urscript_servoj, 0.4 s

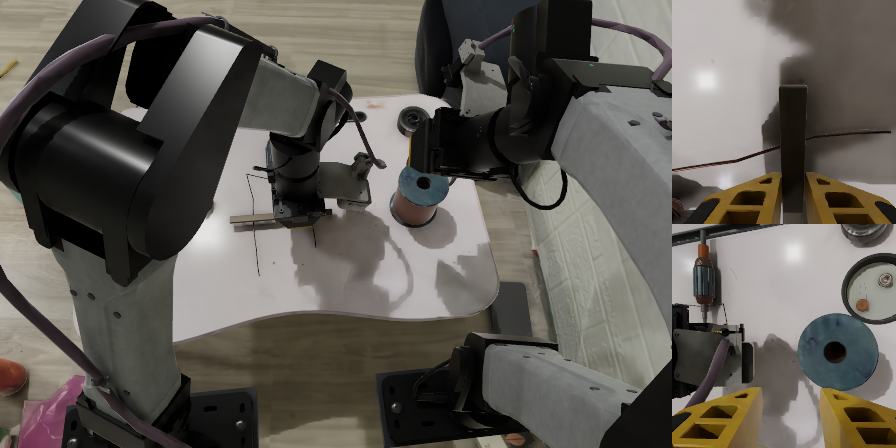R joints -10 70 45 -42 -20 -2, 271 -161 171, 42 29 -86, 1 -95 -31, 29. L joints -31 116 63 -38 0 58, 283 5 24, -1 1 -100, -100 -1 1, 10. Camera -28 9 646, 42 -8 -91, -10 -99 4
servoj([-0.1695, 1.2177, 0.7773, -0.7351, -0.3499, -0.0314]) # right
rq_move(177) # right
servoj([-0.5446, 2.0173, 1.1058, -0.6692, 0.0042, 1.0187]) # left
rq_move(227) # left

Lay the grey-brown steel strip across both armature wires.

rq_move(174) # right
servoj([-0.5875, 2.0054, 1.0004, -0.6058, 0.0098, 0.9776]) # left
rq_move(255) # left
